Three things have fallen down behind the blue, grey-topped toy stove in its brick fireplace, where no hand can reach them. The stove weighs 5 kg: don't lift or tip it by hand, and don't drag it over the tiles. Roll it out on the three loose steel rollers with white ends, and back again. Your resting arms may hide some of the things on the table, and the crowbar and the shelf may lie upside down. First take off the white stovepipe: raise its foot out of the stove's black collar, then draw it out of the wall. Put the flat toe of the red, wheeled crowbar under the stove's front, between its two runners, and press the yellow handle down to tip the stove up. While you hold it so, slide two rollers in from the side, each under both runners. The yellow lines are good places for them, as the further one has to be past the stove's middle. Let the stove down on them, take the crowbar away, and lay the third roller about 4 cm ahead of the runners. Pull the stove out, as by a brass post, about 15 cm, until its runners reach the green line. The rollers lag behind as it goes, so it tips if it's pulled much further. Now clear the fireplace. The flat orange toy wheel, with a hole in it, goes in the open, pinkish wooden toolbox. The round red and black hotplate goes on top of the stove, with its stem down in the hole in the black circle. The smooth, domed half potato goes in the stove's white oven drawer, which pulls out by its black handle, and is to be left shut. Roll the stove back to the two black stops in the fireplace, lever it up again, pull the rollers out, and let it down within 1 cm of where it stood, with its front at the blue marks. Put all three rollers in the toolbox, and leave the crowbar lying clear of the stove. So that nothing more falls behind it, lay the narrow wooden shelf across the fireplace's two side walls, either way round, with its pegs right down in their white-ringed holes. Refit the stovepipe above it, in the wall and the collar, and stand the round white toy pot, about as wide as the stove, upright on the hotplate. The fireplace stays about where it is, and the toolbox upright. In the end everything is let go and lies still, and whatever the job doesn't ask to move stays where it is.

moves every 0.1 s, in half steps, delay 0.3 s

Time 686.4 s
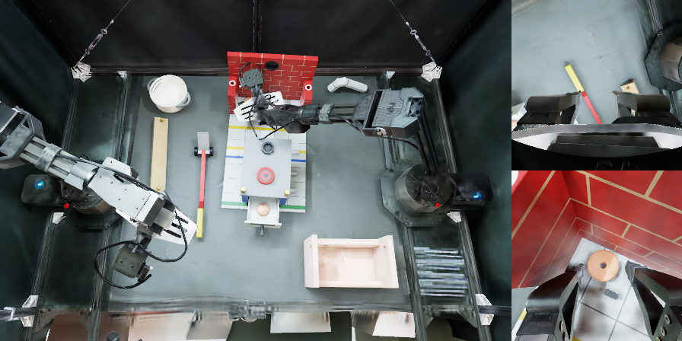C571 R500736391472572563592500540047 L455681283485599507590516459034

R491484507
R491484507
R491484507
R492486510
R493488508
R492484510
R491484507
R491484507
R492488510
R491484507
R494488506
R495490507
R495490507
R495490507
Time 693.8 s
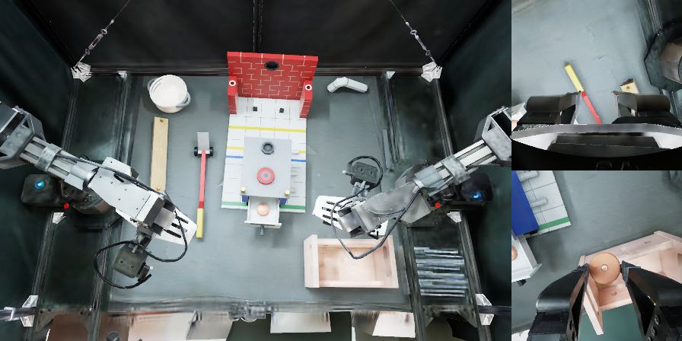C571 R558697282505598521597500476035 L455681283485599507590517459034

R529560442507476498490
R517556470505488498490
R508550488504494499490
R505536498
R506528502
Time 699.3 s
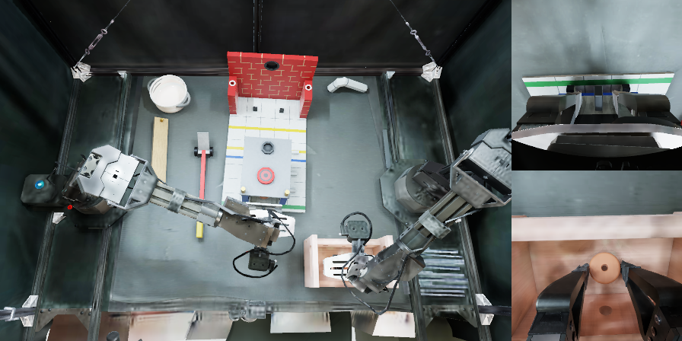C571 R566732264502597524600498500035 L511722297503593536600500491034

R505506504 L505476510
R504504506 L505480510
R503504503 L504482506
R505504504 L503482503
R505504504 L503484503
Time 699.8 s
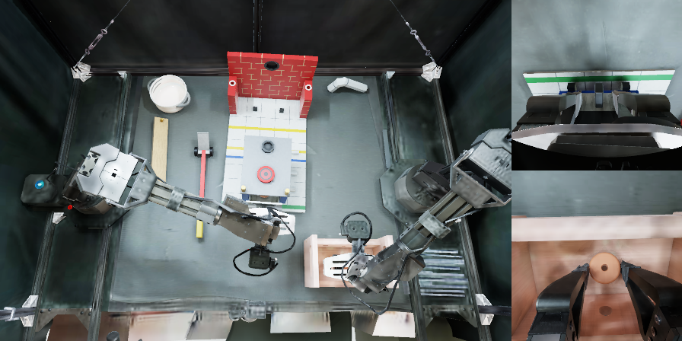C571 R566732265502597524600498500035 L511721298504593537600499491034

R505504504 L502484505
R503504503 L502482505
R505506504 L503484503
R504504506 L502484505
R505504504 L503482503
R505504504 L502484505
R505504504 L503484503
R503504503 L502484505
R503504503 L502484505
R503504503503500499514 L503484516501500498474
R503504503503500499512 L503484529501498498474
R505504504503500499510 L503486544501498498485
R503504503 L507484558
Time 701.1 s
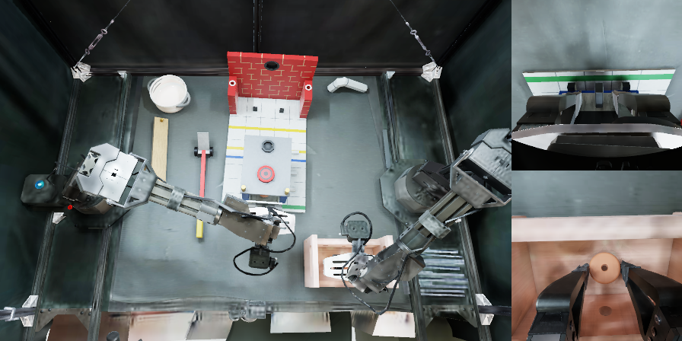C571 R566732265502597524600498500035 L511721298504593537600500491024

R505504504 L506486566
R505504504 L507486564
R502484501 L505484563
R499464496499498502500 L505484568
R499436491 L505484570
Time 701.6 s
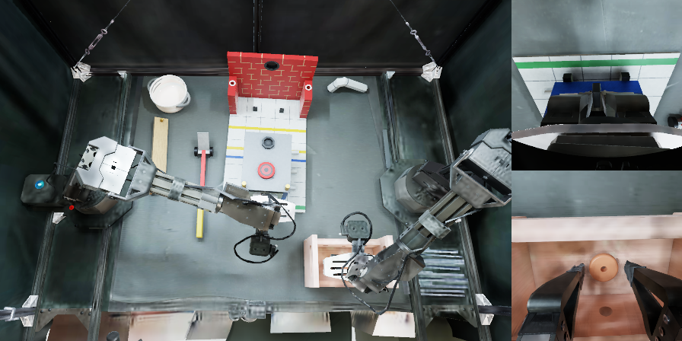C571 R566732265502597524600498499045 L511721307503593536600500492009

R497414490 L504484567
R497396490 L504486565
R501388492 L502486560
R486392521 L502484560
R469398551 L501486558
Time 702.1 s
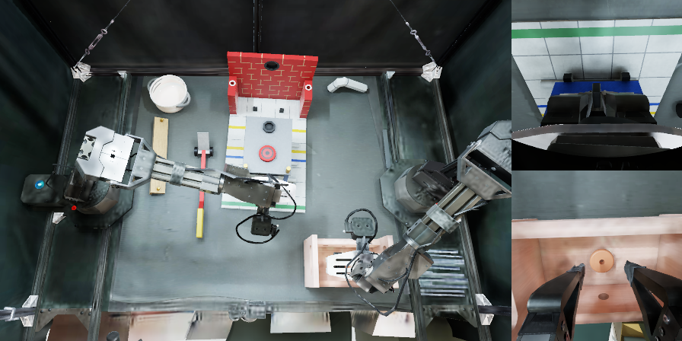C571 R566722265502597525600498499045 L512721319503593536600500492009

R456432593497494503500 L502484560
R450462620496490505500 L504486561501498496500
R458488634495480509500 L503490563
R471504640494474511500 L504490565
R486512635493472513500 L503492556
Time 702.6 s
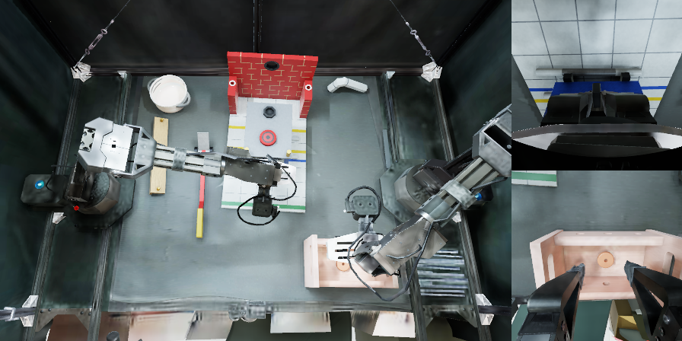C571 R560702278500597523600499504045 L512721331503593536600500492009

R494516630493472514500 L503490550
R506518619495474513500 L502492535
R513518611495476513500 L503492520
R522520599497478509500 L506490513
R524518594497482509500 L504492512
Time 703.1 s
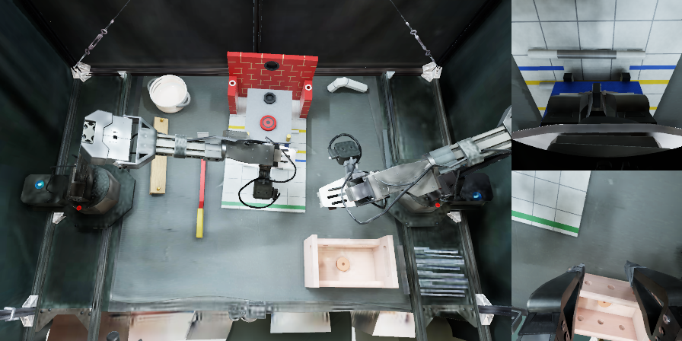C571 R556703307487598516596508526045 L513721341504593536600499493009

R530520583497488508500 L504492512
R531518579497490508500 L504492512
R531516567499496504500 L504492512
R530514558 L503492514
R523510542 L504492512
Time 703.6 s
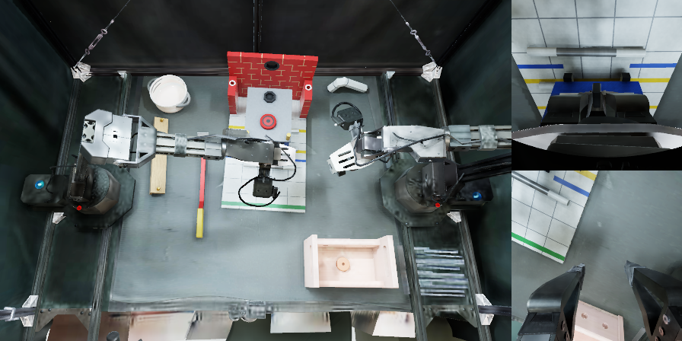C571 R562707327478597511590516540045 L513721341504593536600499493009

R516510531 L504492512
R507508515 L505492510
R502506505 L503492510
R498504499 L503494510
R498506499 L502494511
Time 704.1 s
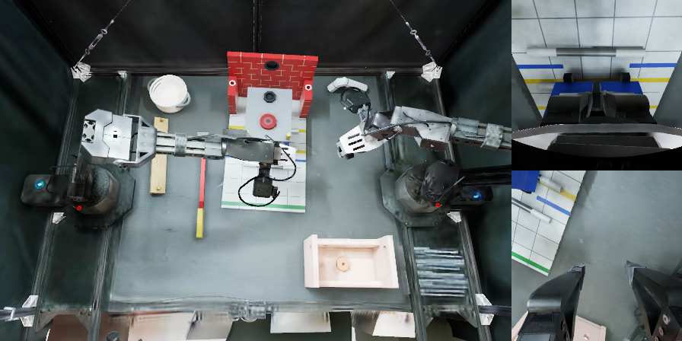C571 R567708337478597511590516539045 L513721341503593536600499493009

L504494512
R498504499 L502494511
R498504499 L502494511
R498504499 L505492510
R500504500 L502494511
R500504500 L502494511
R498504499 L505492510
R498504499 L503494510
R500504500 L502494511
R498504499 L502494511
R498504499 L502494511
R498504499 L502494511
R498504499498498499487 L502494511503500499540
R498504499498498499487 L505494510503500499540
R498504499498498499491 L500494511503498499527
R499504502 L493502513502496501508
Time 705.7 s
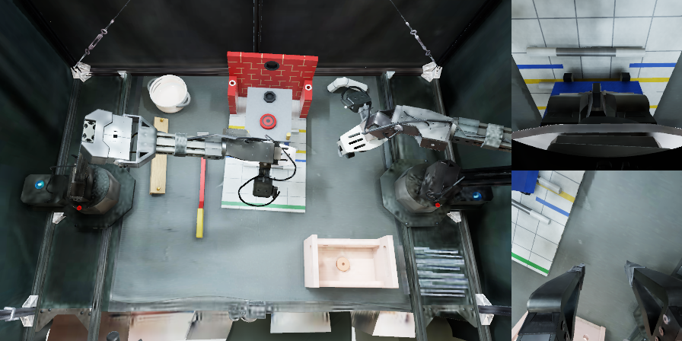C571 R567708337477597510590517540041 L513721341504593536600499492021

R499504502 L493502513
R498504499 L493502513
R498504499 L493502513
R498504499 L492502512
R498504499 L493502513
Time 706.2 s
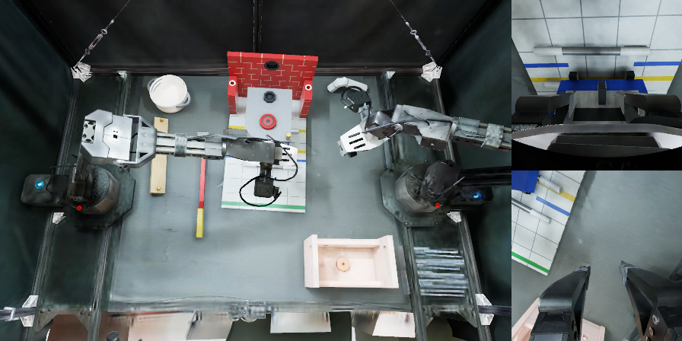C571 R567708337477597510590517540032 L514720341505593536600498491047

R498506499 L492486497
R498504499 L493472483503498499500
L492456469
L497438454499498496500
R482506498503482497500 L480430427492498497500
R463510495506462496500 L463434402486500497500
R439514493510442497500 L433452380479500499500
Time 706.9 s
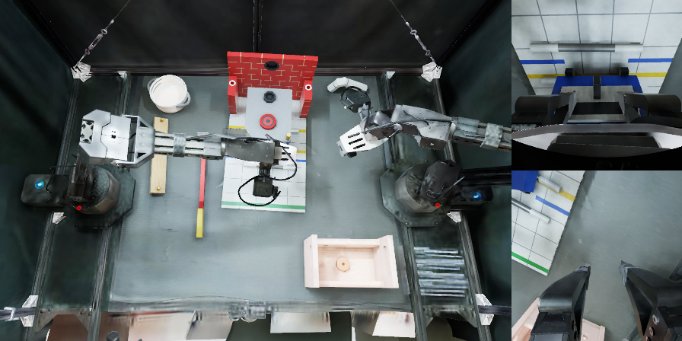C571 R567709337477597510590517540032 L513717341503593538600499493048

R418516492513432500500 L406478371477500500500
R407522488513424500500 L388506373474498501500
R400524488515422501500 L380522374473500503500
R400530488515424501500 L377536380473498503500
R402536488514428503500 L378542384473498503500
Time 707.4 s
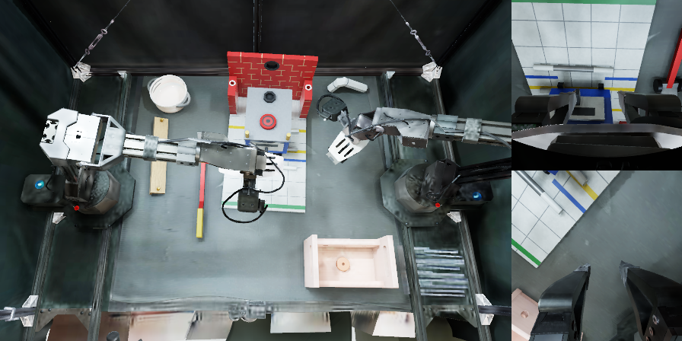C571 R558713335479598506570510571032 L501706324504596528600497496048

R416542491511440504500 L389552394473498503500
R428544493509452505500 L395560403475498504500
R449540494507466505500 L413564422481498506500
R465536496503478503500 L429568436483500505500
R480526497501488503500 L449570454489500507500
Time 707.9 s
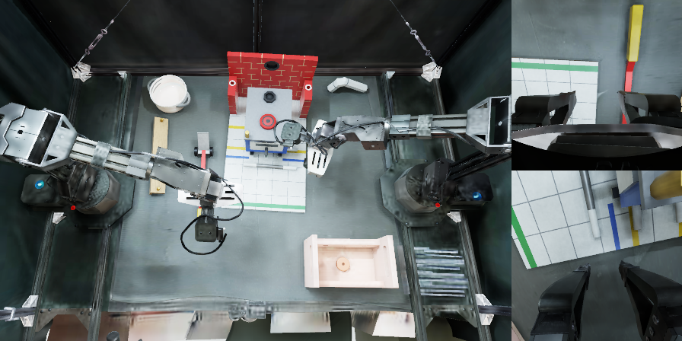C571 R539724333478597503518502598032 L476714302503600508600497499048

R484514496501494504500 L460568464491500507500
R488502498 L470554477495500509500
R492498497 L475542480497500508500
R493496495 L478528484498500506500
R495496496 L478524486499500508500
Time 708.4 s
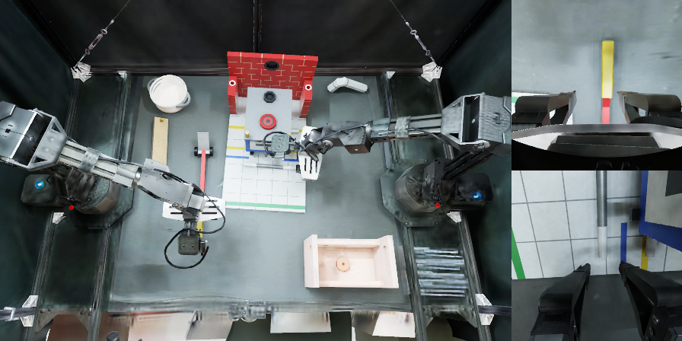C571 R536730333477597501508500600032 L469724295503600501600497500048

R495496496 L480520484499502508500
R495494496 L480518484499502508500
R495494496 L480518484500502506500
R495496496 L482516485500502506500
R495494496 L480516484500500506500
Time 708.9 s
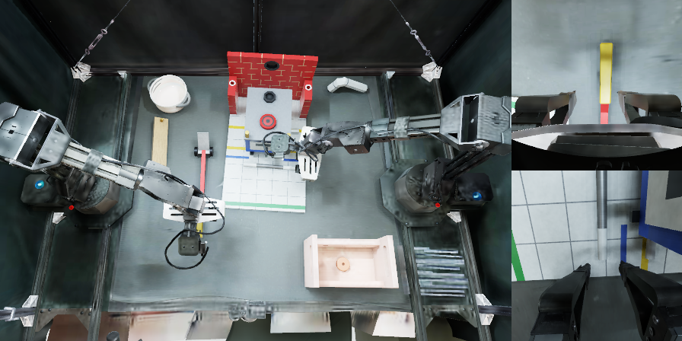C571 R536731333477597502508500600032 L468726295503600500600497500048

R497496497 L482516485500500506500
R495494496 L480516484500502506500
R495496496 L480516484497502508500
R497494497 L480516484499502508500
R495494496 L480518484499500508500
R497496497 L482516485500502506500
R497496497 L482516485500502506500
R495494496 L482516485500502506500
R490500499 L476524485499502508500
R484506496501498504500 L472532484499502508500
R477512498502498507500 L466540483499502508500
R475516499502498507500 L461546484499504510500
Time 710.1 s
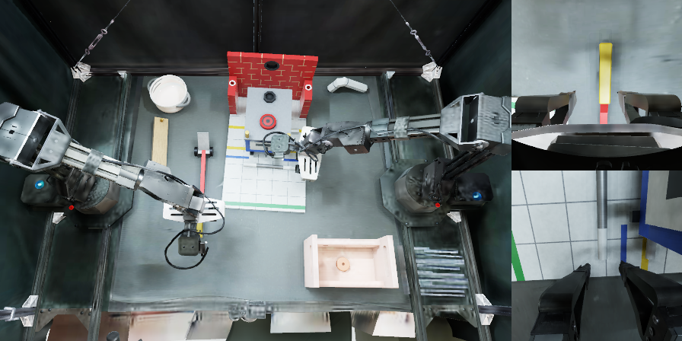C571 R536731333477597501508500600032 L468726295503600500600497500048

R479518499502498507500 L464548483499504510500
R484514498 L467550484501502509500
R489510496 L472548484499502508500
R496508494 L473546486499502508500
R498502493 L475538487499502508500
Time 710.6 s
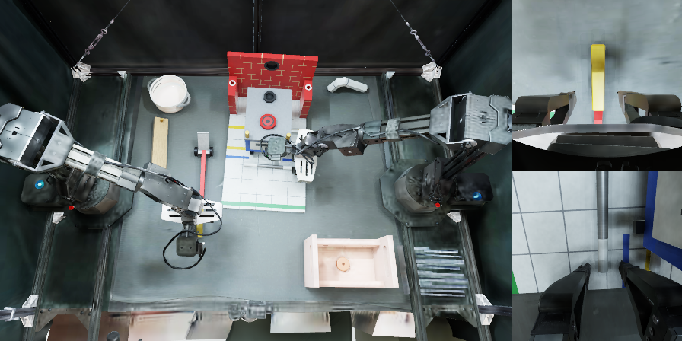C571 R533735333475597502508500600032 L465731295501600500600499500048

R499500496 L477532487500502506500
R499500496 L477524487500502506500
R499498496 L475520487500502506500
R499500496 L477518487501502509500
R499498496 L477516487501502509500
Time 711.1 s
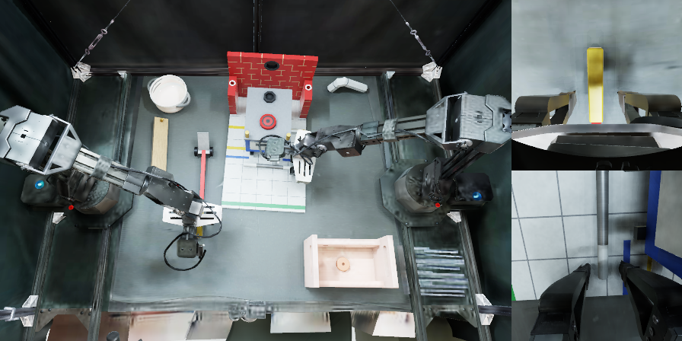C571 R532737334474597502508500600032 L465736294501600500600499499048

R502500494 L477516487499500508500
R499498496 L481514487
R500500494 L481514487
R499498496 L479514486500502506500
R500498494 L479514486500502506500
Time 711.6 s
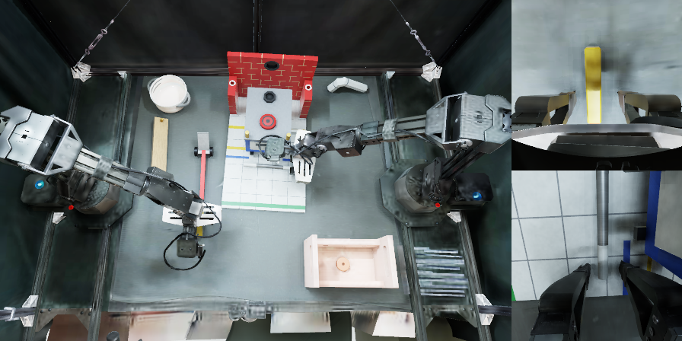C571 R532737334474596502508500600032 L464737295500600500600500499048

R500498494 L479514486500502506500
R501500496 L481514487
R501500496 L479514488500502506500
R502500494 L481514487
R501500496 L479514488500502506500
R500500494 L479516488500502506500
R502500494 L479514486500502506500
R500500494500500500468 L479514486500502506460
R500502494500500500468 L479514488500502506460
R502504494498500499481 L479514488500502506466
R500502494497500501490 L479514488500502506486
R501502492497500501490 L479514486500502506486
R500504494498500499490 L481514487500502506486
R503504492 L479514488500502506490
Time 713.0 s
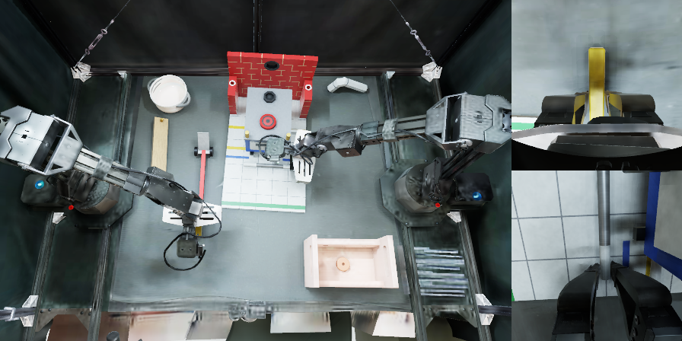C571 R532737334474596503507499600011 L464737295501600500600499499016

R502504494 L479514488500500506490
R503504492 L479514488500500506490
R502504494 L479514488500502506490
R502504494 L479514488500502506490
R502504494 L479514486500502506490
R500502494 L479516488500502506490
R500502494 L479514488500502506490
R502504494 L479514488500502506490
R502504494 L479514486500502506490
R501504492 L479514486500502506490
R500502494 L479514488500502506490
R502502494 L479514488500502506490
R502504494 L481514487500502506490
R502504494 L479514488500500506490
R502504494 L479514486
R502502494 L479514488500502506490
R502504494 L481514487500502506490
R503490486499500502490 L486494486499502504490
R506476479 L489476483499502502490
R525466465 L490456486
R542456455 L495440483
R556454456 L499426474
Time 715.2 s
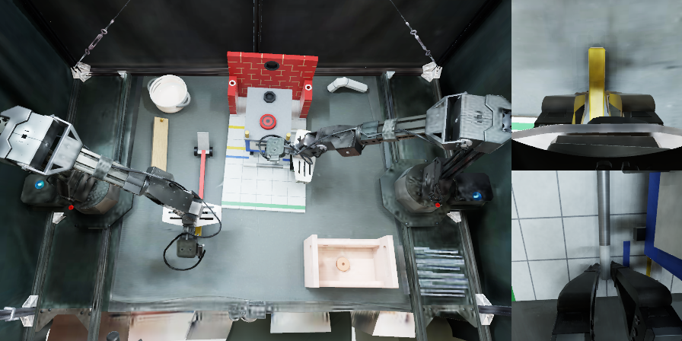C571 R532736333474597502508500600011 L464736295499600500600501499016

R561456460 L505418462497500501490
R573452456502502494490 L527420435486502503490
R583448451503504486490 L552424415477504505490
R592434439504508478490 L579432411460504505490
R594424434504512472490 L592440414449506505490
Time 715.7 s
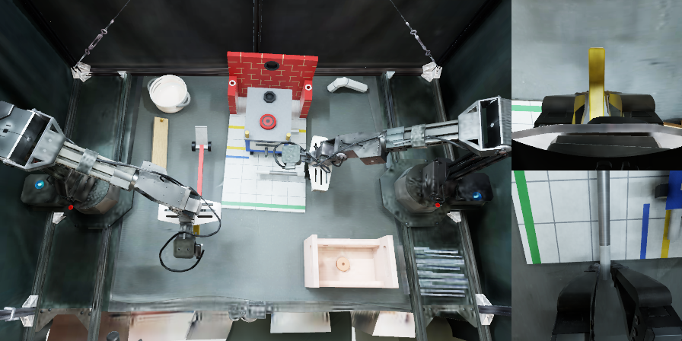C571 R545728324476597502509500600011 L467720291500600497600500500016

R594422421500512466490 L609442433439504504490
R587416412496514463490 L616444444435502504490
R575416404495510462490 L614442456437502503490
R567416397493504461490 L604444465441504504490
R556416391490494462490 L585454484459504502490
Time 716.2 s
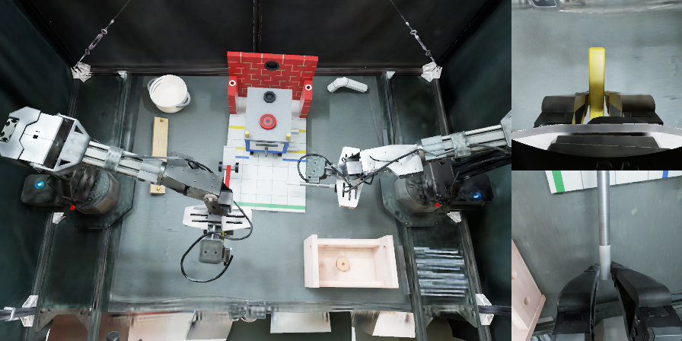C571 R564716311498600505517496599011 L486706278498594467600500496016

R548414385489488464490 L566464500474504501490
R537416379489478466490 L536498507488502504490
R527416378490470469490 L510526508492502504490
R511430381493462478490 L497538503495502502490
R501444386494456487490 L494536500494502504490
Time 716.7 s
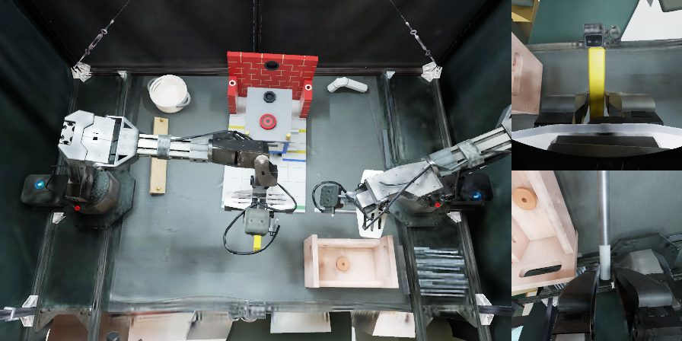C571 R578699289528596501514495599011 L507698278497580441600500495016

R493490419498466495490 L493528491496502505490
R492530450498478499490 L491520488496502505490
R493544478499490502490 L490512481494502504490
R497542490 L490508480494502504490
R501530496 L490504480494500504490
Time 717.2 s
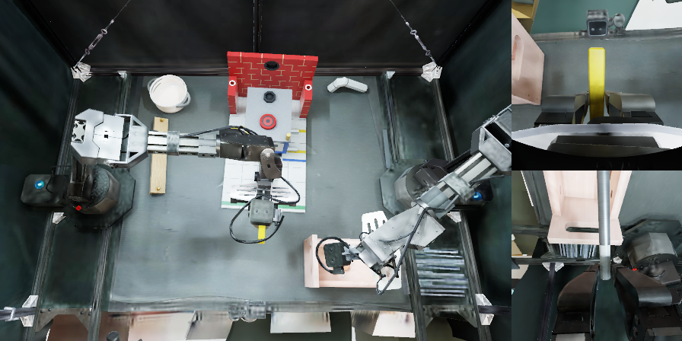C571 R579691267541591507488498599011 L509703283497580440600499494016

R503520499 L490506480496500505490
R504510499 L490504480496502505490
R505502498 L490504480494502504490
R504498499 L488506479496502505490
R504498499 L490506481496500505490
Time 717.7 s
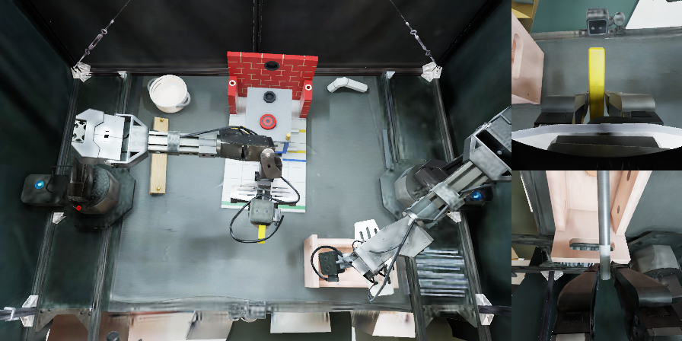C571 R578698265540591508486498599011 L509704283497580440600499494016

R504498499 L490504480494500504490
R504498499 L490504480494500504490
L490504480494500504490
L490504480496500505490
L489504477496502505490
R503496499 L489504477494502504490
L489504477494502504490
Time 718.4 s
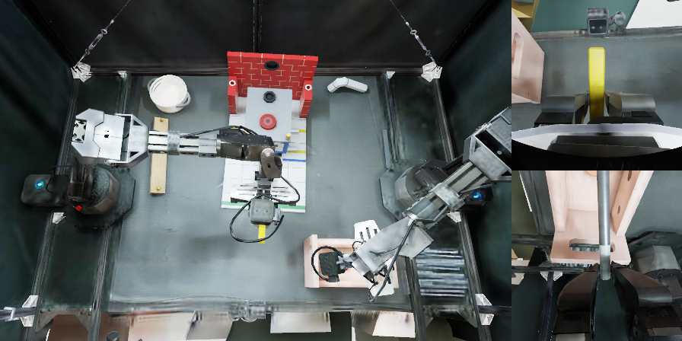C571 R578699265540591508485498599011 L509704283498580440600499495016

L489504477496502505490
L489504477494502504490
L487506476496502505490
R497510501 L490508488494502504490
R497520503 L491508497492502504490
R495540502497502501490 L493506513492502504490
R493554502 L496508522490502503490
R493562502 L498508529490502505490
R495566502 L499508527490502505490
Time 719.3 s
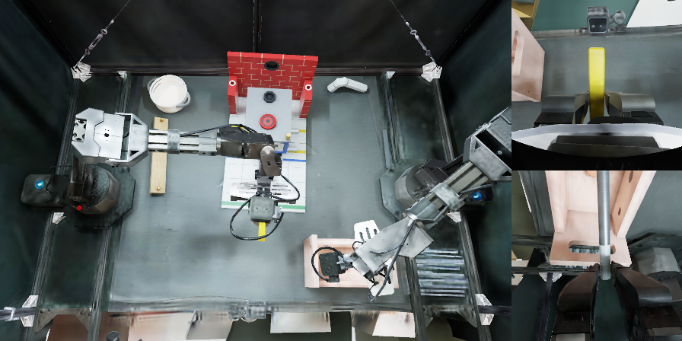C571 R578701265539592508484499599011 L509704286498580440600499495016

R499560502496502516490 L495516507499502504490
R502556501495502532490 L491524484509502503490
R504552499493502544490 L490538462518504502490
R505552498492500546490 L490546452523504502490
R504548499492500540490 L487552448527504501490
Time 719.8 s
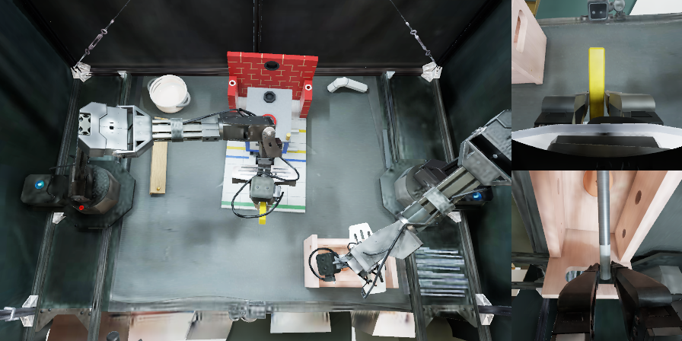C571 R578713266534594506484499599011 L509705295498580439600498495016

R500540500495500532490 L486554450527504501490
R499528502497500520490 L485560452526504503490
R498518499497500514490 L484566456526504503490
R498510499499502508490 L483572460528506504490
R501506498 L481576464530506506490
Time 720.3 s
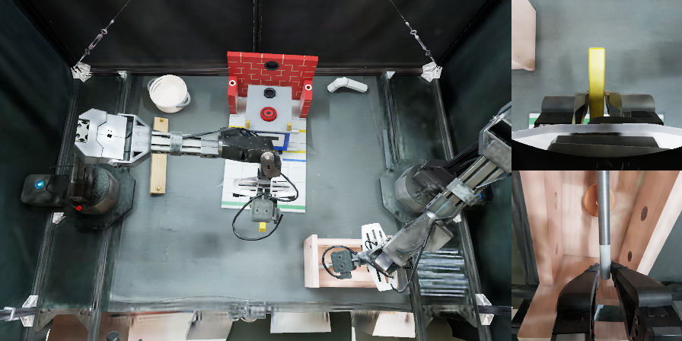C571 R580724266504600501484499599011 L510715293500591458600498496016

R500504500 L482576468530506506490
L482578474530506504490
L481574481526506505490
L480568484521506506490
L484552486515504505490
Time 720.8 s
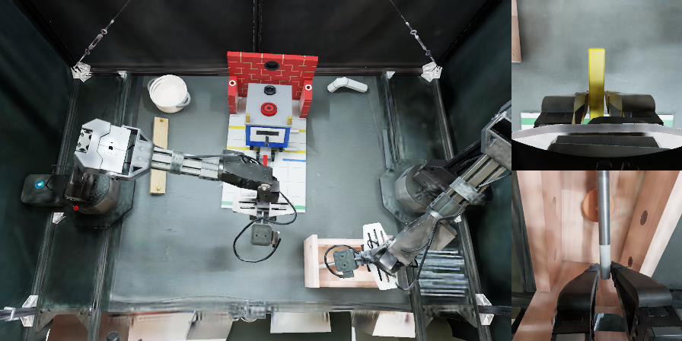C571 R579725266501600501485499599011 L510726290501598480600498495016

L483544489511504506490
L481536489506504506490
L483530488502504505490
L484526486502504505490
L481526487502504507490
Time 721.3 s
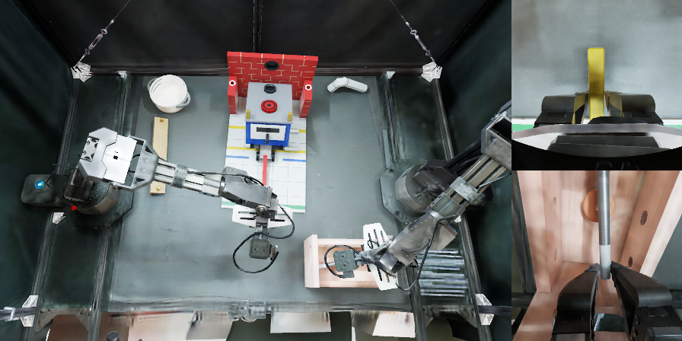C571 R579725266501600501485499599011 L510732290501599490600498494016

L483526488500504506490
L483524489500504506490
L483524488500504506490
L483526488500502506490
L483526488500504506490
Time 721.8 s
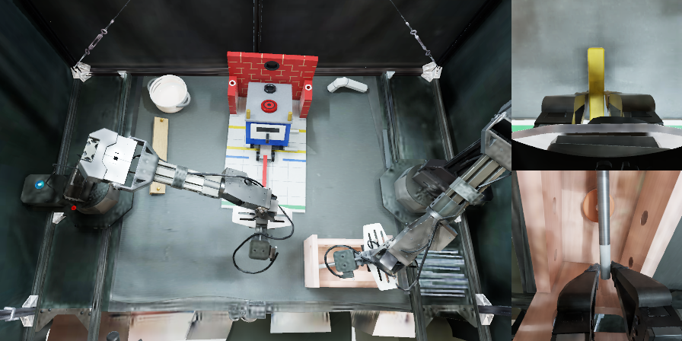C571 R579725266501600501485499599011 L510732290501600491600498494016

L483524488500504506490
L481524487500504506490
L483524488500502506490
L483522488500504506490
L483524488500502506490
R500500500500500500516 L483524488500502506490
R502500501500500500516 L483526488500504506490
R500500500500500500513 L481524487500504506490
L483526488500504506490
L483524488500502506490
L483526488500502506490
L483524488500502506490
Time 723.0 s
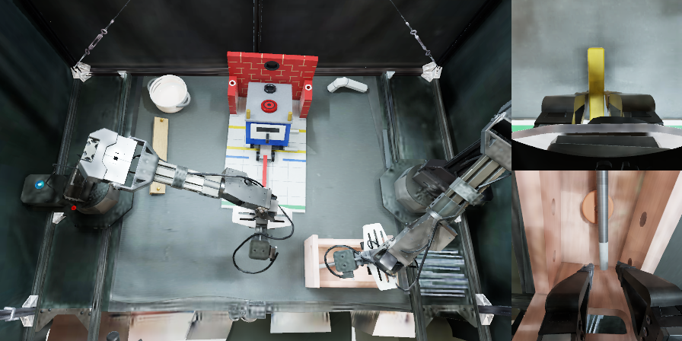C571 R579725266501600501485499599025 L510732290501600491600498494016

L483524488500502506490
L483524488500502506490
R499484497 L483526488500504506490
R496468494 L483524489500504506490
R496438494 L483524488500502506490
R492416493 L483524488500504506490
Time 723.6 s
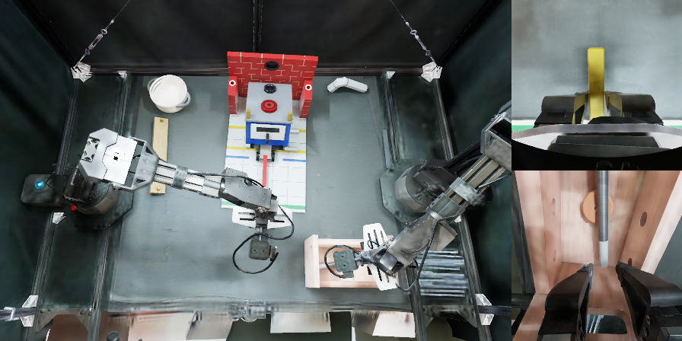C571 R580725266501600502485499599025 L510732290501600491600498494016

R490408492496500505500 L483524489500504506490
R491412495 L483524488500502506490
R486442514498530506500 L483524488500502506490
R484470533500558506500 L481524487500504506490
R479498554497576508500 L483524488500504506490
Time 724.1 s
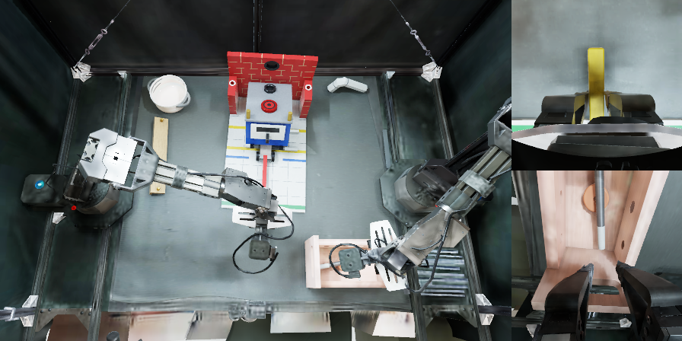C571 R580711266502600502485498599025 L510732290501600491600498494016

R474518572499582508500 L483524488500504506490
R470526578499584508500 L483526488500502506490
R468530582497582508500 L483524488500502506490
R465528581495582507500 L481524487500504506490
R461522579495584507500 L483526488500504506490
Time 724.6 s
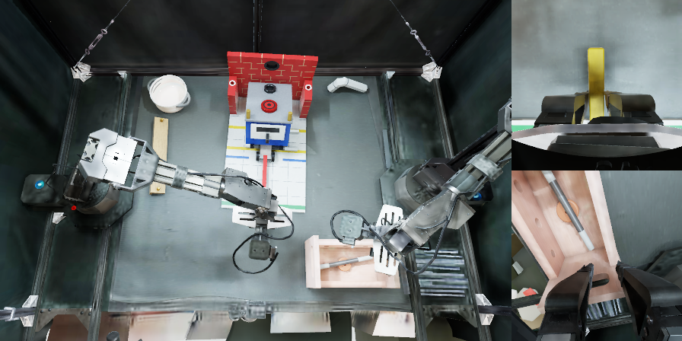C571 R579710274499600501531499595025 L510732290501600491600498494016

R462518578494584504500 L483524488500502506490
R460516577494582504500 L483524488500502506490
R459516579495582502500 L483524488500502506490
R458518581496582501500 L481526487500504506490
R455512579495584502500 L483526488500502506490
